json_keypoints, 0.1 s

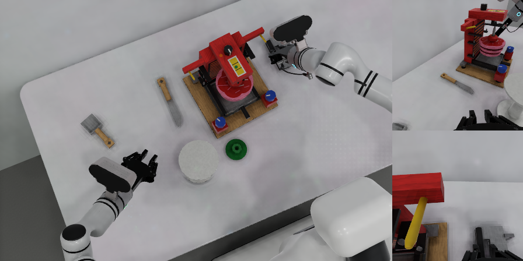R 517 -184 51, 50 -1 -87, -2 -100 1, 22. L 394 256 112, 44 -63 -64, -82 -57 0, 20. Camera 124 261 1420, 21 -10 -97, -44 -90 0
{"right": {"points": [457.1, -182.2, 155.1, 517.3, -162.9, 50.9, 516.5, -205.0, 51.2]}, "left": {"points": [341.8, 331.9, 189.2, 377.6, 244.8, 112.0, 410.7, 267.9, 111.9]}}

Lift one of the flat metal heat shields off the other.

{"right": {"points": [464.8, -181.4, 147.4, 524.8, -162.6, 43.2, 524.0, -203.7, 43.4]}, "left": {"points": [341.9, 332.0, 189.1, 377.6, 244.9, 112.1, 410.7, 267.9, 111.9]}}
